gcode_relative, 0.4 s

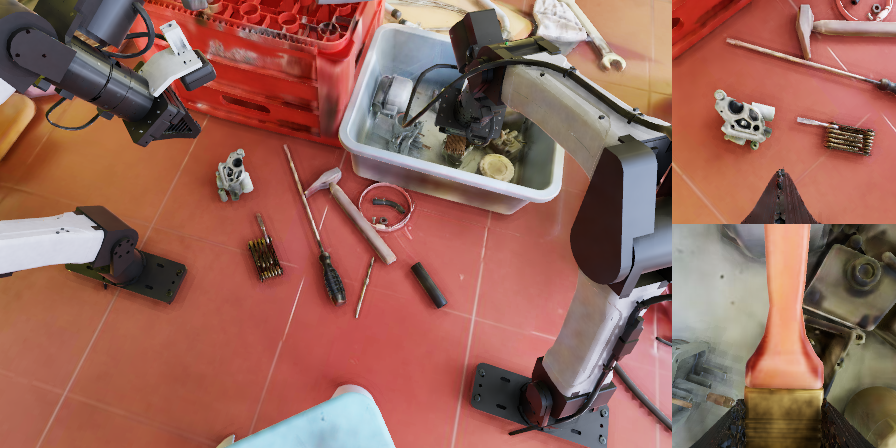R 402 -126 100, 34 3 -94, 5 -100 -2, 34. L 174 244 229, 29 -39 -87, -63 -76 14, 0. Camera -113 -59 728, 39 12 -91, 31 -95 1

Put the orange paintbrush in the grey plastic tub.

T1 G91 G1 X-1.7 Y-2.5 Z-24.3 A0.1 B-0.1 C0.1 S0.0
